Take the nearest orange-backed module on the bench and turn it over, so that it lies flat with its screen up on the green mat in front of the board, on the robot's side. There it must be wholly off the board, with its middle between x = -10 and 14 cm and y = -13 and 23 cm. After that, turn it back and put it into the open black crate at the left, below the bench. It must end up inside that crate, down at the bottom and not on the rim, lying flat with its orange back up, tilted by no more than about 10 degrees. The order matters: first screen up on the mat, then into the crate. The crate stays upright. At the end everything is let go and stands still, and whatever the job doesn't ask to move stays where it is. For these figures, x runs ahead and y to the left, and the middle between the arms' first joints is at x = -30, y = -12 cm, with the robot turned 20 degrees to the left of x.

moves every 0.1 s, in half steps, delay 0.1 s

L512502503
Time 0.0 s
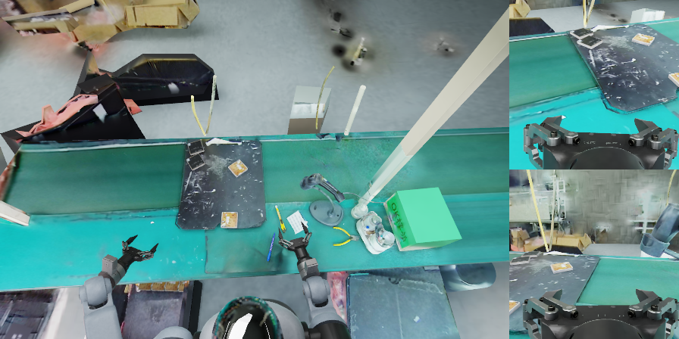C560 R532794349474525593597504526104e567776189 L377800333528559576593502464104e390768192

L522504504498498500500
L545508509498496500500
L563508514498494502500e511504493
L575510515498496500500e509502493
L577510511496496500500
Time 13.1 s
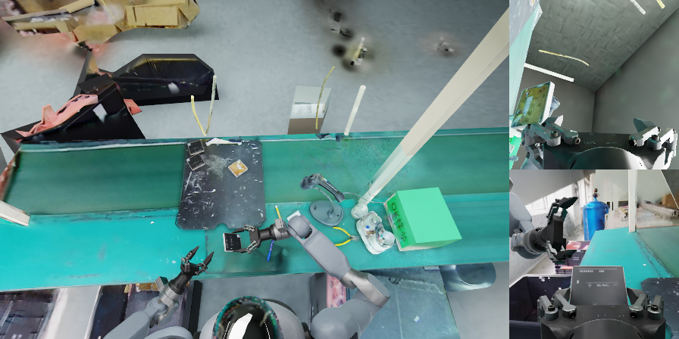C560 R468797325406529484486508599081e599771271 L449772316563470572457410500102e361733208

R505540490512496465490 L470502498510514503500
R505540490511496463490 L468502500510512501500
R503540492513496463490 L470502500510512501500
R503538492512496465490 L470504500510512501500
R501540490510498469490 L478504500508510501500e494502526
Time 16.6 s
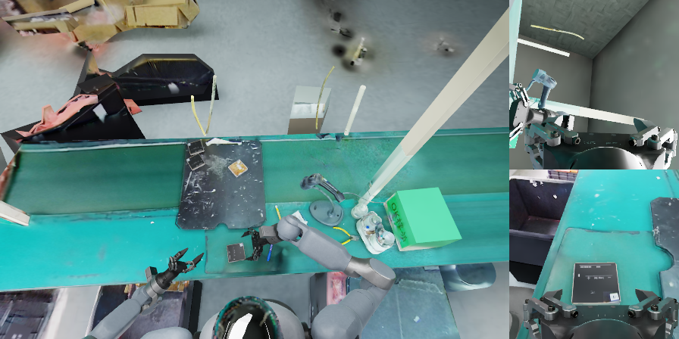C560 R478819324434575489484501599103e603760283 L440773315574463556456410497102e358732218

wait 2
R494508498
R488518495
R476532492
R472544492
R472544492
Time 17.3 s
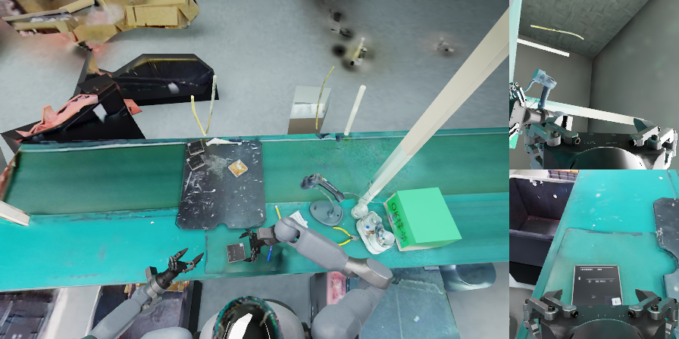C560 R475822322434574489484500599103e601762283 L440772315574463556456410497102e358732219

R476540494
R484530499
R490524499e489502509
R496514502500500498466e495496510
R500508504500500498466
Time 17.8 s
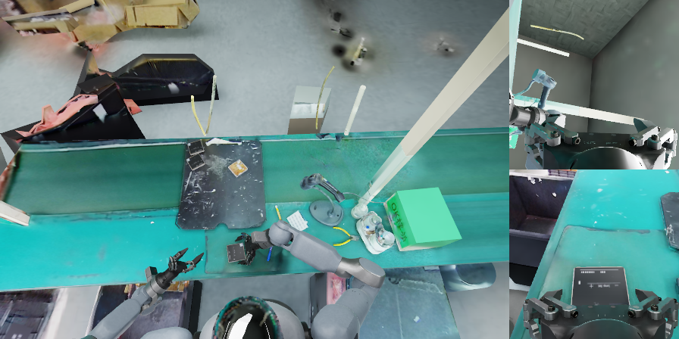C560 R470829321434574489484501599099e597765284 L440772315574463556456410497102e358732219

R500504506500500500474
R502506502500500500489
R502506502500500498489
R502506502500500498489
R500494502500500500490
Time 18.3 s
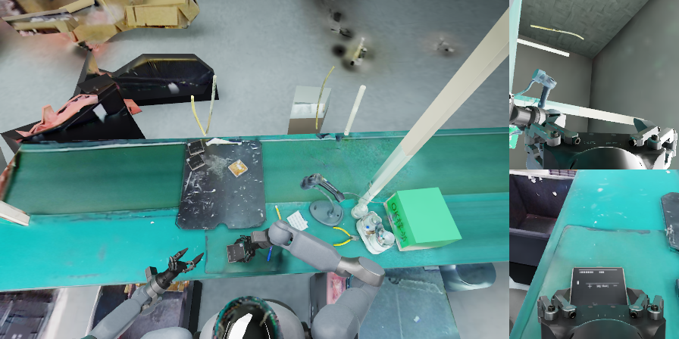C560 R470829321434575489483500599081e597765284 L440772315574463556456410497102e358732219

R500482502498500502490
R492456501495500510490
R486434505495500518490
R478424500492498530490
R474424498490498535490
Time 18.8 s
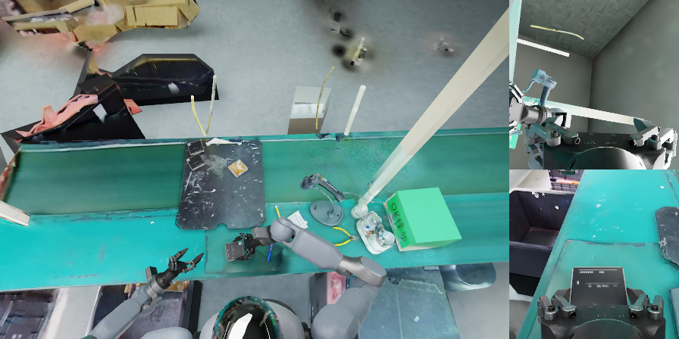C560 R468822322430570487484503599081e598764284 L440772315574463556456410497102e358732219

R476432502488500535490
R477434506488500535490
R476432504488500535490
R474432504487500537490
R474432504487498537490
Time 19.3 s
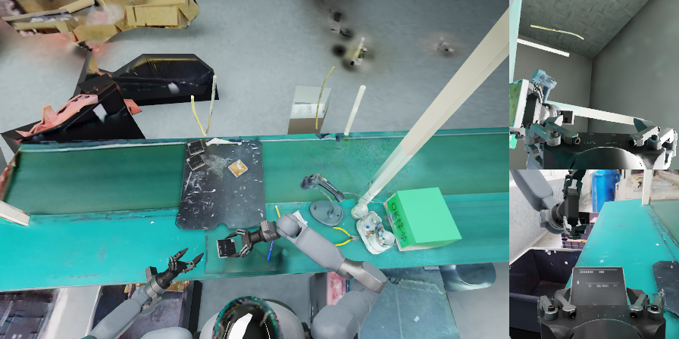C560 R461803321412542479480507598081e598767280 L440772315574463556456410497102e358732219

R474434504486498535490
R474430506485500537490
R474432504487500537490
R476434502487498537490
R476432504487498537490
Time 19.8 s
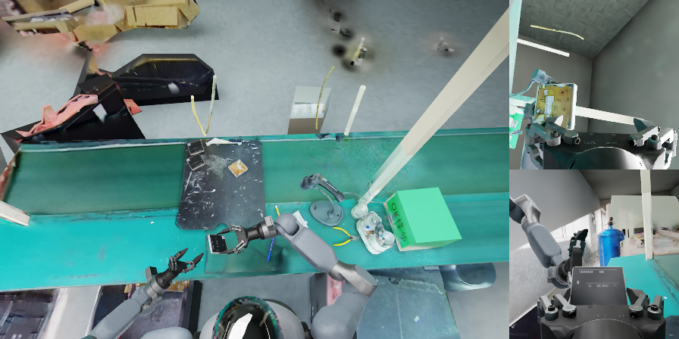C560 R453783321404504474474511596081e590775278 L440772315574463556456410497102e358732219

R476434506488500535490
R476434504486500535490
R482450503490500527490e453530487
R488468503493500518490e465522490
R496482506497500508490
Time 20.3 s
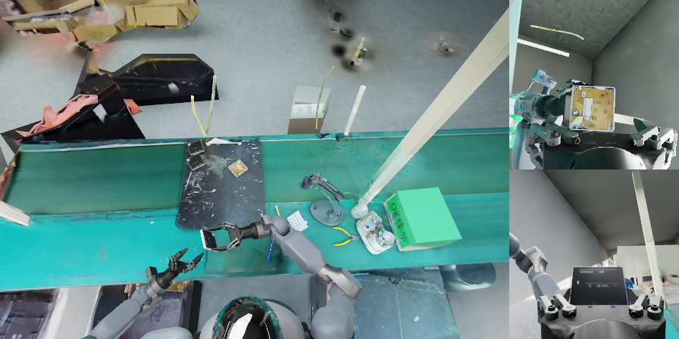C560 R448767321407474474470514594081e579782276 L440772315574463556456410497102e358732219

R500492504
R502496502
R502496502
R502496502
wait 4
L510496507
L519492513
L534482524502500500500
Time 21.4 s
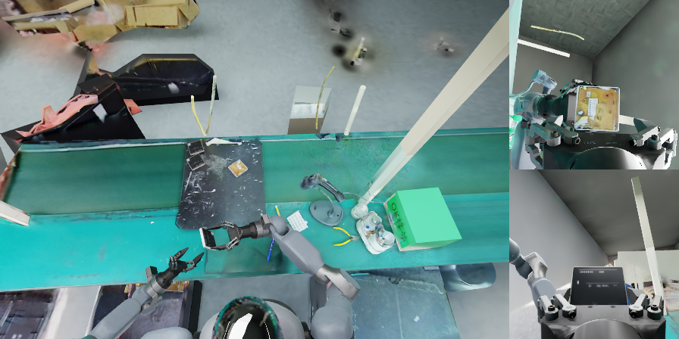C560 R447766322408472474469513594081e577783276 L440772316574463557457410497102e358732219

L542476533
L540472531
L538476527
L529482520
L519486513e499504514
